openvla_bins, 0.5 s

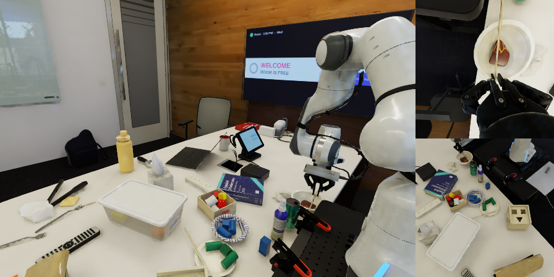R 530 265 992, 1 93 38, -80 -22 55, 17. Camera 642, 3 -94 -34

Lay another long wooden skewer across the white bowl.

107 85 102 128 127 128 47
